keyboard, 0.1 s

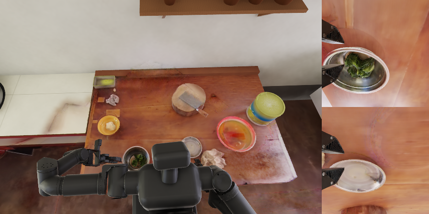R 273 1404 303, -13 68 72, 0 -72 69, 28. L -289 1356 297, 61 79 10, 79 -61 7, 42. Camera 1472, 1 88 48, 100 -1 0

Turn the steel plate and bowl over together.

R> f1 w1 i1 q2 l2 x1 L> d1 f1 l1 x1
